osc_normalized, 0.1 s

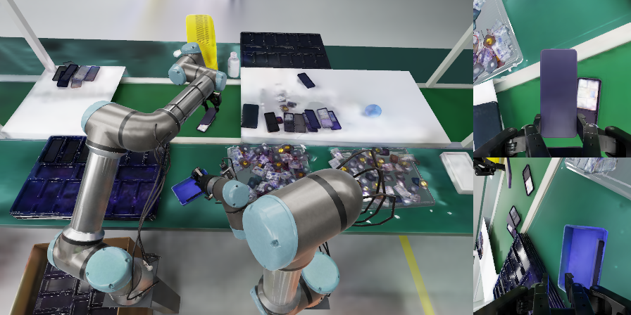R 349 101 133, 52 52 -67, -48 -48 -74, 26. L 760 63 109, -17 -25 -95, 29 91 -29, 52. Camera -161 -42 1039, 57 -2 -82, 1 -100 3

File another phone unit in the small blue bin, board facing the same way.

[0.000, 0.000, 0.000, 0.000, 0.000, 0.000, 0.40, -0.168, 0.007, 0.000, -0.051, 0.028, -0.062, 0.21]
